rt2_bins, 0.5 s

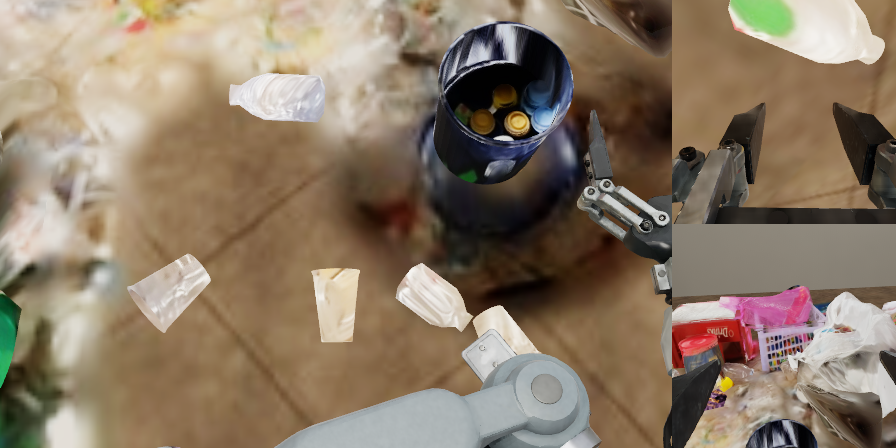R 398 -199 505, 99 5 -9, 5 -100 0, 101. L 193 -192 53, 1 -27 -96, 56 -79 23, 45. Camera 109 60 1192, 29 -1 -96, -5 -100 0

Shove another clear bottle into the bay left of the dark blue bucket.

0 128 128 128 128 128 128 0 175 141 110 132 128 154 145
